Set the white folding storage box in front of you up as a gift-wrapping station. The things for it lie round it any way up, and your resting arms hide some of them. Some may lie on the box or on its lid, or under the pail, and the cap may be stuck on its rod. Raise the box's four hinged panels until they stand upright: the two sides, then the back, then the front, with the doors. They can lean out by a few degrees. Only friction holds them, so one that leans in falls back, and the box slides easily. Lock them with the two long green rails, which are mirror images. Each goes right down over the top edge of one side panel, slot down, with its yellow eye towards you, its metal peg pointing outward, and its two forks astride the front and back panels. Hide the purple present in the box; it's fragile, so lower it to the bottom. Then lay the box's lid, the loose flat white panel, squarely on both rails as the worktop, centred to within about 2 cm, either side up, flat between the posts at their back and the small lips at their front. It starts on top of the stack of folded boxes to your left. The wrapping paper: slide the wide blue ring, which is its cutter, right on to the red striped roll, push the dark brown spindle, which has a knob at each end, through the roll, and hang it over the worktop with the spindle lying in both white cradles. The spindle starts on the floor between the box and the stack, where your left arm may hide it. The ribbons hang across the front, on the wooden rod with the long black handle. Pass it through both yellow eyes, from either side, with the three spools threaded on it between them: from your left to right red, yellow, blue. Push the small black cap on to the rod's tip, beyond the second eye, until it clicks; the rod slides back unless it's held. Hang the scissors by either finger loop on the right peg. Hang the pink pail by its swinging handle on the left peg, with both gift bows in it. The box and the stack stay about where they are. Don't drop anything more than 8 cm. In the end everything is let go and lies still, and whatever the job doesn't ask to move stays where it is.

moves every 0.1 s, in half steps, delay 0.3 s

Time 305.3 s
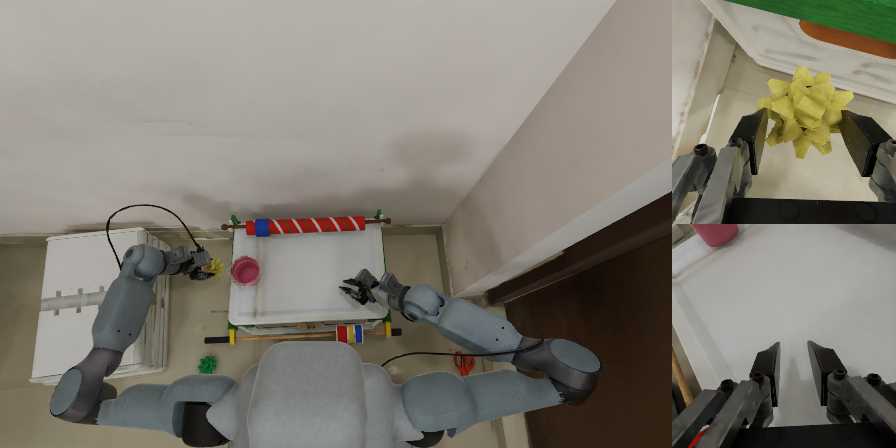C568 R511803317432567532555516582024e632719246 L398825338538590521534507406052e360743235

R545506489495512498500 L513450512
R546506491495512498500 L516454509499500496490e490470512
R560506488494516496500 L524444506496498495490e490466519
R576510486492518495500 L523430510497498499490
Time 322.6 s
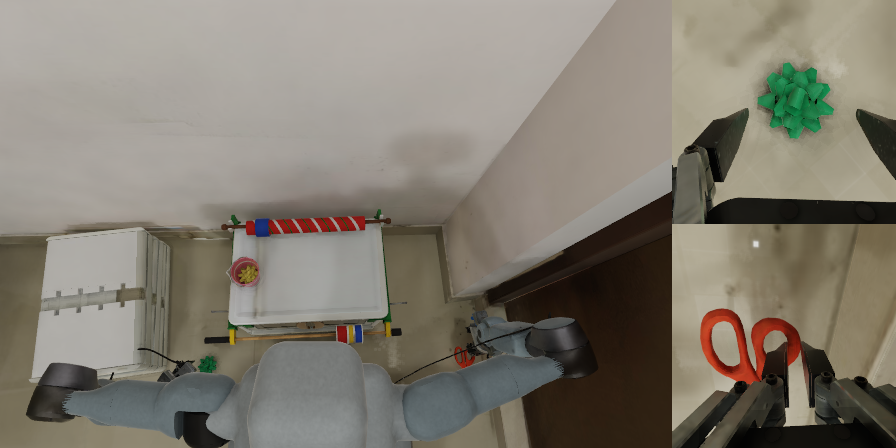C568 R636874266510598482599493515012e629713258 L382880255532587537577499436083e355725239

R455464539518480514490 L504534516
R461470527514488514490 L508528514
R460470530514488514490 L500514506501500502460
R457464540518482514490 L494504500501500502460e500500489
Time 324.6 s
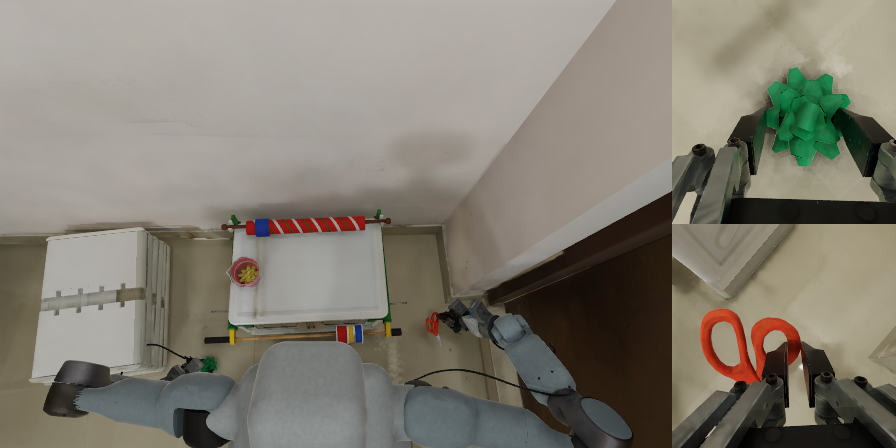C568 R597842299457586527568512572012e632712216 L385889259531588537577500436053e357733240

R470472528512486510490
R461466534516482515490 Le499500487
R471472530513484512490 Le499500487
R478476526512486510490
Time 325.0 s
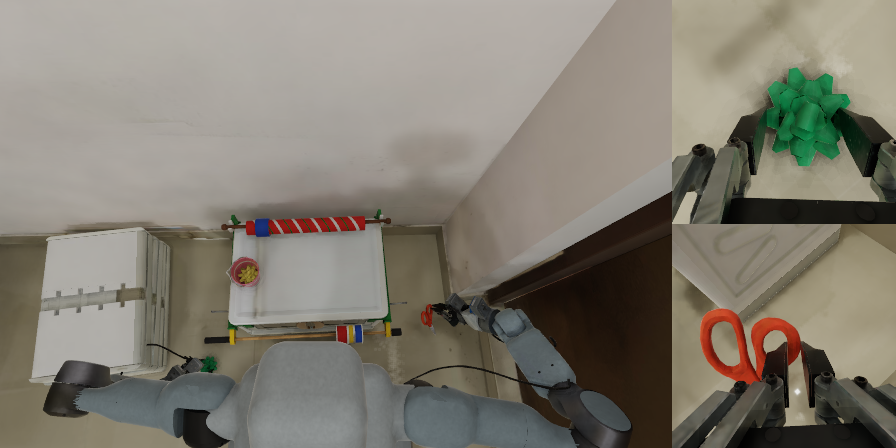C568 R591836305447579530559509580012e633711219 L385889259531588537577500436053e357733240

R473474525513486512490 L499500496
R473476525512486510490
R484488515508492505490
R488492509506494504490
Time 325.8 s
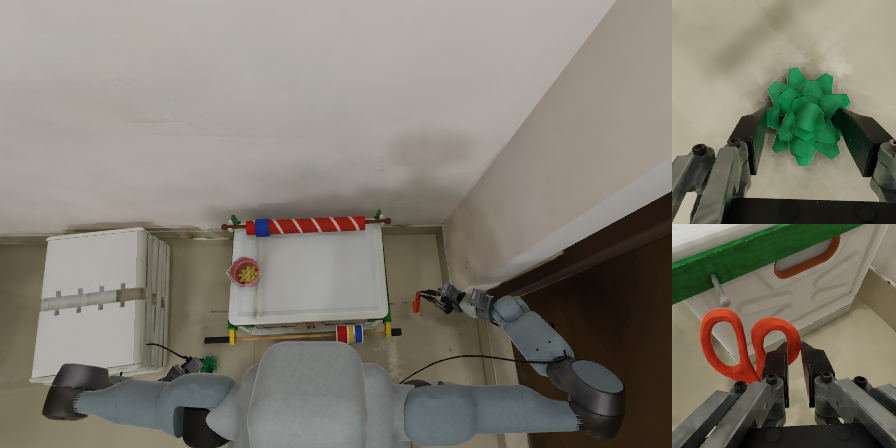C568 R578825315429563531541501591012e634708234 L385889259530588537577500436053e357733239

R493496505503496503490e500506504
R492494507503496503490
R495494508503496503490
R496494506
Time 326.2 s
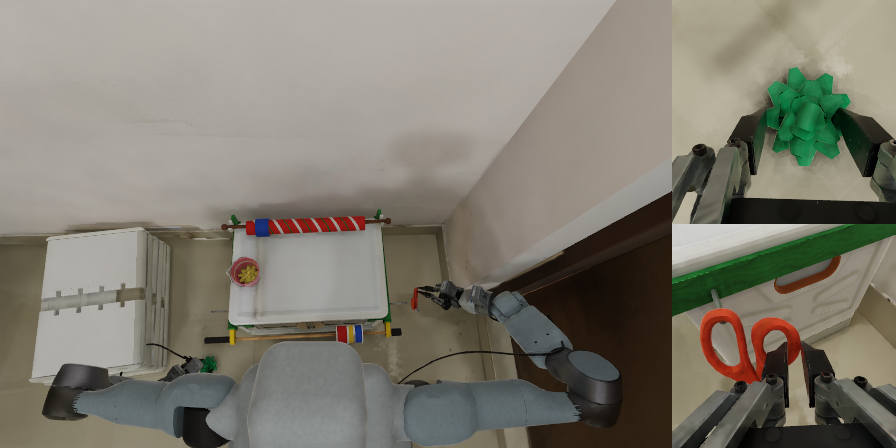C568 R576823317426559531538499593012e633707239 L385889259530588537577500436053e357733239

hold
hold
hold
hold
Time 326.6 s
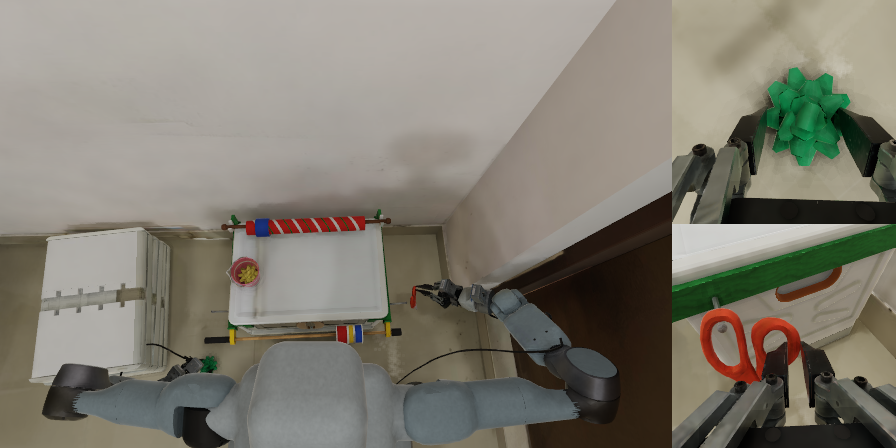C568 R575822318424558530535498594012e633708240 L385889259530588537577500436053e357732238

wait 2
R489506500499498498490 L501470502
R478512500496498495490 L501440504502502499490
R478508500 L502450510
R478502500 L508452521501504497490
R479504501501498504490 L511440528500508496490
R474504499 L503428535503510497490
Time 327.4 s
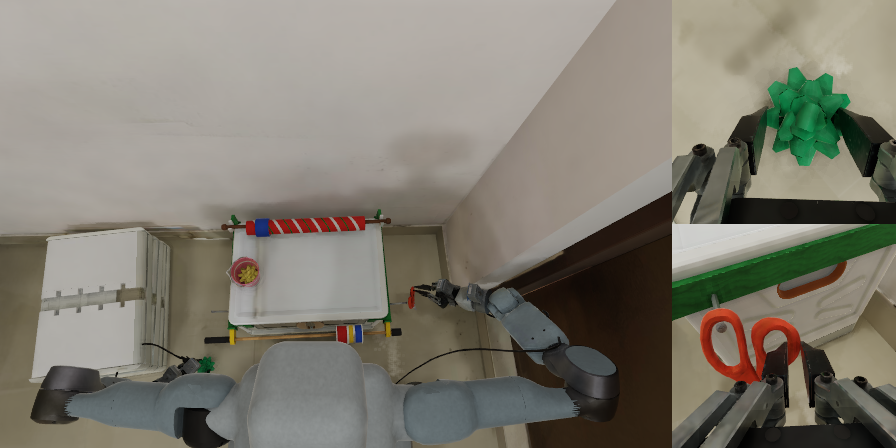C568 R573823318425560528535499594012e633708241 L384882258531588537576500436053e355725237

R486506497 L507454525501506497490
R486504497501500502490 L509456531501508497490
R480506499501500504490 L512446536503512497490
R476506498500500506490 L503436548503514497490
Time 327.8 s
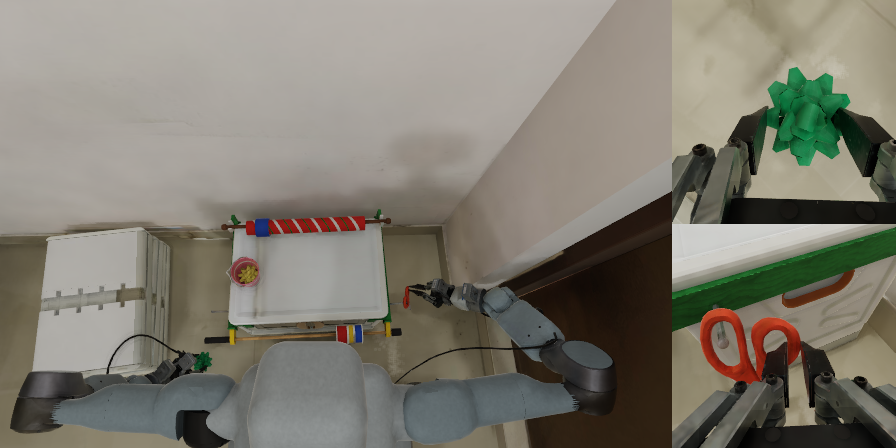C568 R569824319424558528534499594012e633708244 L384871262534587535573499431053e354715235

R484504497 L506458532501510497490
R490508497501500504490e500512504 L505458537503508497490
R489510500e499514509 L511446534502512495490
R489514500502500506490 L503436548503514497490
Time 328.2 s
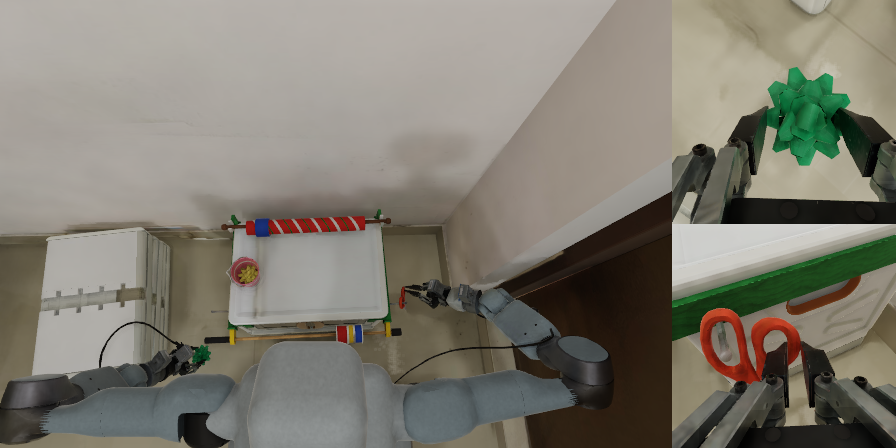C568 R565824318422556528534500594012e632708246 L386862267538587531567497426053e354707232

R492508501 L505458535504510499490
R499514498499500503490 L505456537503510497490
R500514500500500504490 L509446535500512496490
R498518501502498506490e495522515 L502434551504512499490e506466493
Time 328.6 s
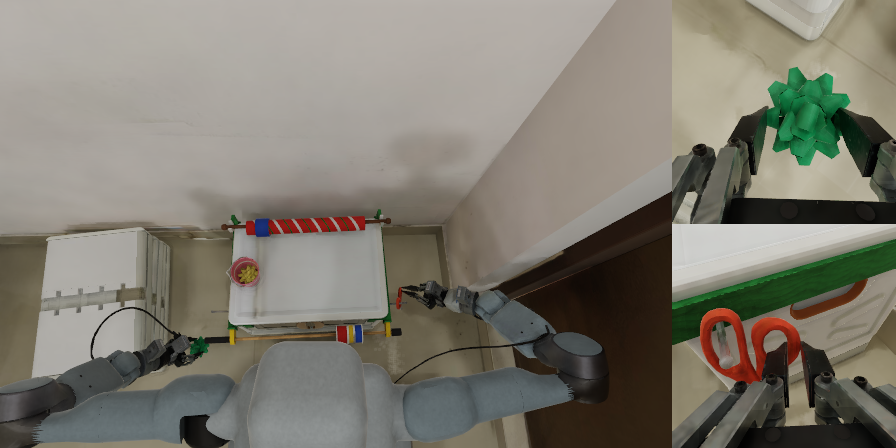C568 R563826318420553529534500594012e632710249 L387851274543586529560497420053e355699228

R500514500e499522503 L504456533504510499490e504478500
R503508501501502502514 L504458528503510497490
R501502504500502500513 L507448529500512496490
R504500505500500500510 L503436548503514497490
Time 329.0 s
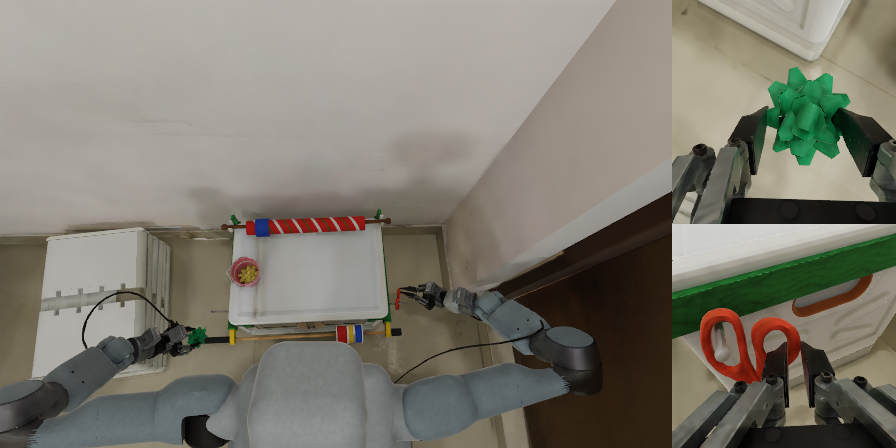C568 R562828318418550528533500594012e631712252 L387840281547584526553497416053e355694226

L503456537503510497490
Re502506489 L503456535503508497490
Re503508486 L503446535501512497490
L501436549504514499490
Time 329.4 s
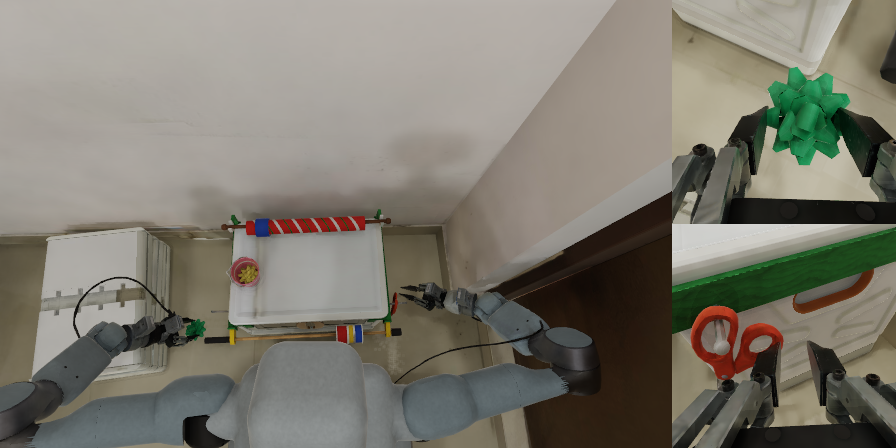C568 R563829318418550528533501594023e631714252 L389830287551583522545495411053e356691224

L500458534504508499490
L499456532503508497490
L500446534501512497490
L500436551504514499490
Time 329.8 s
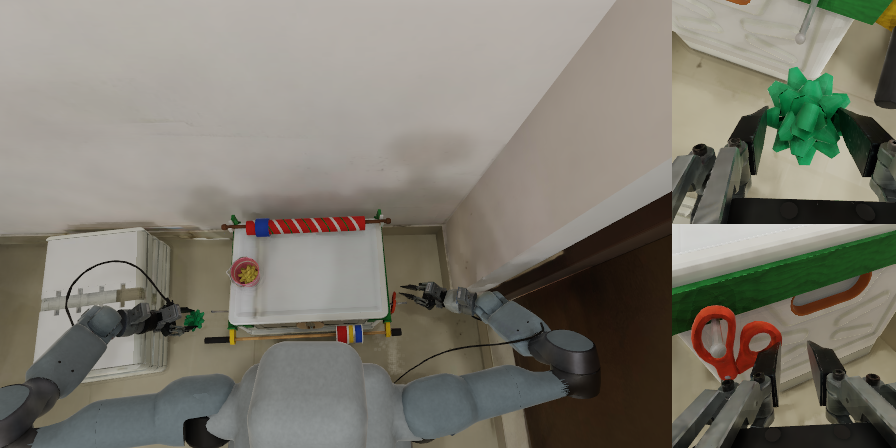C568 R563829318418549529533500594023e631715251 L390820293555582518537495407053e357690223

L501456536504508499490
L501456536503508497490
Re501506487 L502446533500512496490
Re503506486 L502434551505514496490
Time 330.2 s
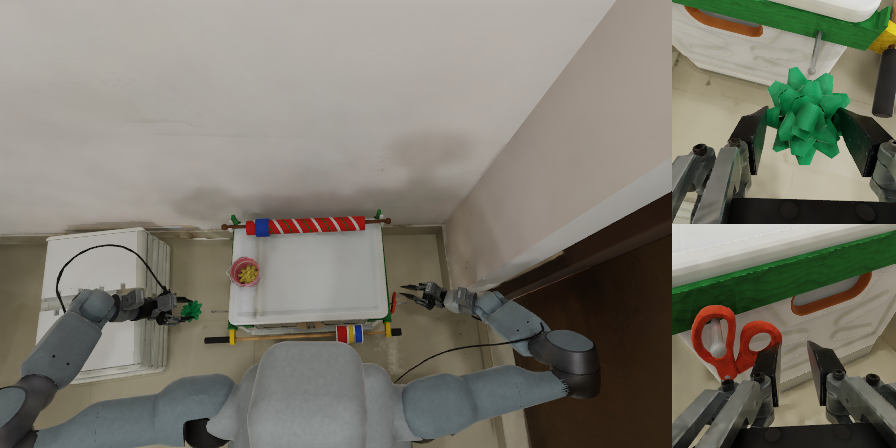C568 R563829318418550529533500594023e631715251 L390810299557581513529495405053e356691222

L500456534504508499490
L505458535504508499490e497512514
L510450537501514497490
L514440548503516497490
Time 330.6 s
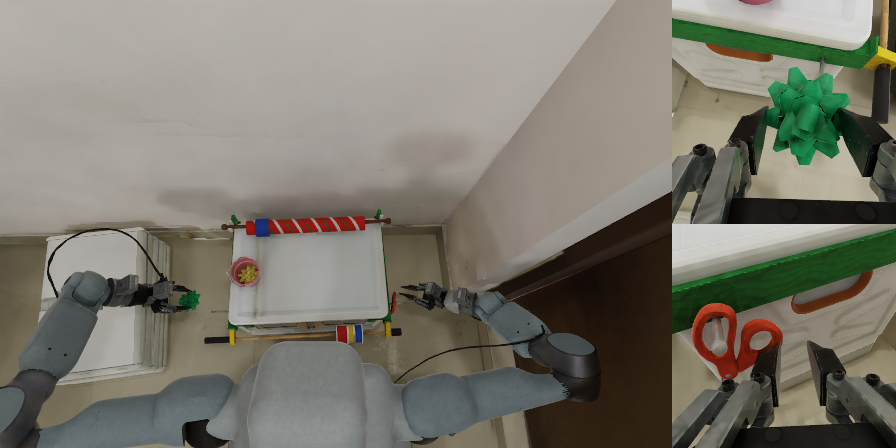C568 R563829318418550528533501594023e632716249 L391801304560579508522494403053e356694223

L506460534504508499490
L525472531505508502490
L549478527502514506490
L571470535505518502490
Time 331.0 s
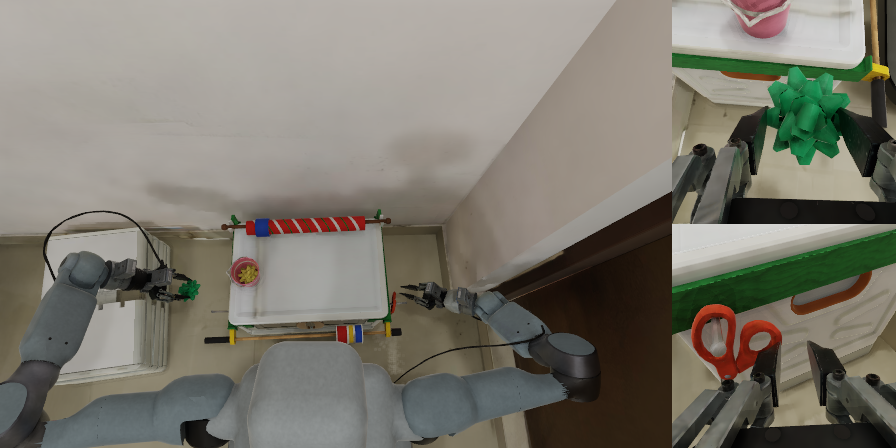C568 R563829318418550529533500594023e632716249 L393790311562578503512495401053e355700227

Re502506489 L545480524504512500490
Re502506489 L545490517503510503490
L558498517503510507490
L580494519505514507490
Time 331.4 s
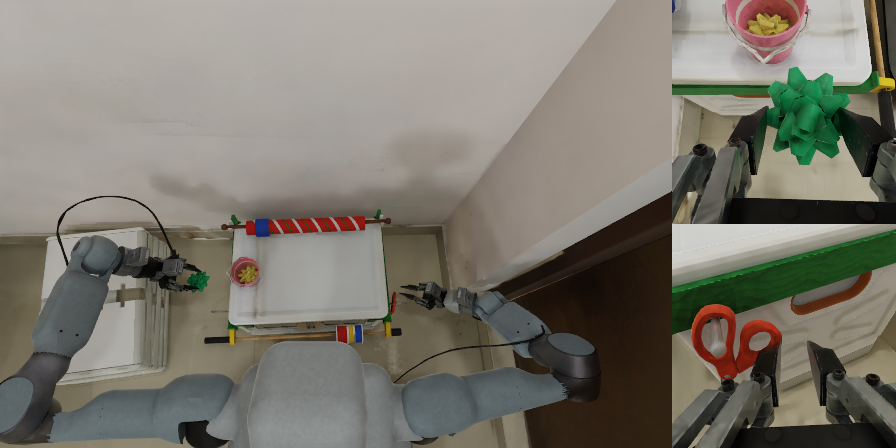C568 R563829318418550528533500594023e632716249 L402786316560580499503496400053e354707231

L554494512504510505490
L554492514503510503490
L558496517502510506490
L568494517504512505490
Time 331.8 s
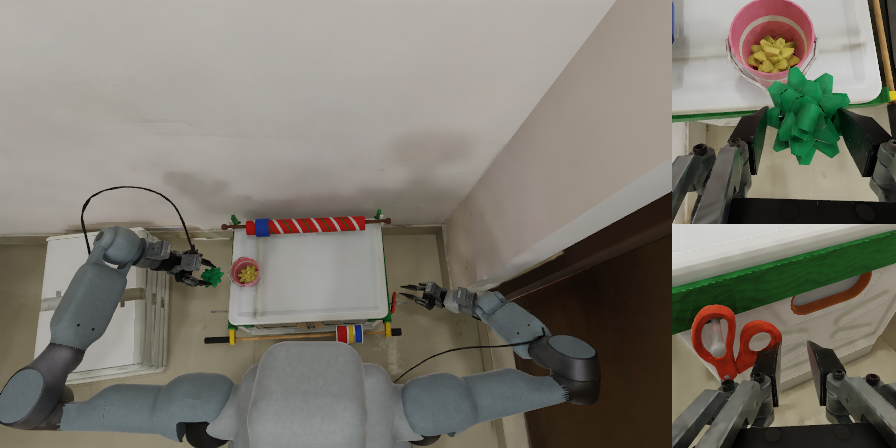C568 R563829318418550529533500594023e632717248 L413786319555583496497498400053e354714236

L552494514504510505490
L529494508503506501490
L524496506501504502490
L524498506501504502490
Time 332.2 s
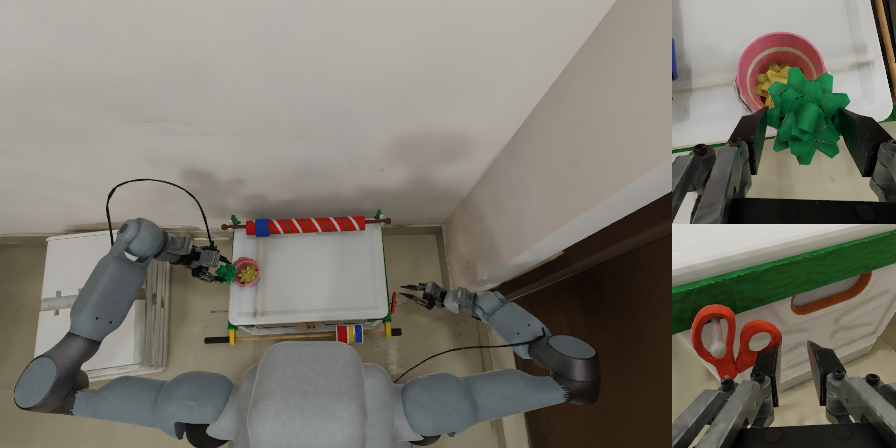C568 R563829318418550529533500594023e632717248 L423786322551586494490499400053e355721243

Re502506489 L530496506501506502490
Re502506489 L521498505
L521496505503504501490e502494516
L517498504e501486515
